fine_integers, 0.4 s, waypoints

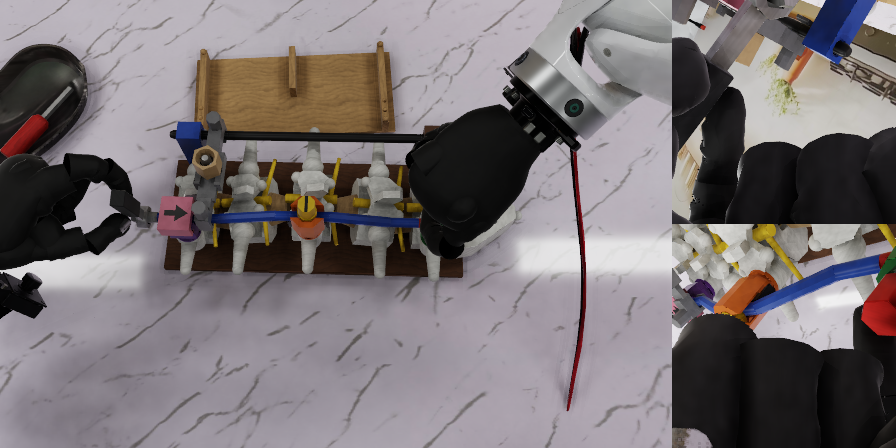R 376 -93 140, 0 1 -100, 45 -90 -1, 15, tips -11 -131 204, -4 -148 196, -24 -125 103, -9 -127 94, 10 -120 89. L 379 206 151, -1 -97 -23, 96 -8 28, 11, tips 3 150 190, 4 160 183, -15 136 94, 0 135 82, 16 127 79. Camera 151 -2 700, 35 2 -93, 0 -100 -2
37566,-9327,13982,-30526,-7168,-10,1488,-1062,-13118,20442,-414,-14823,19603,-2419,-12489,10321,-861,-12687,9401,978,-12005,8928,37926,20638,15097,15306,11261,-9046,1108,316,15044,19026,415,15969,18316,-1482,13572,9395,28,13547,8241,1592,12650,7938

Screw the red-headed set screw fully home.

37553,-9364,13982,-30526,-7168,-10,0,-1072,-13111,20447,-416,-14828,19607,-2423,-12493,10318,-864,-12691,9399,974,-12009,8922,38230,20438,15065,15153,11927,-9908,0,237,14985,19090,403,15999,18338,-1487,13577,9392,25,13551,8239,1590,12652,7936
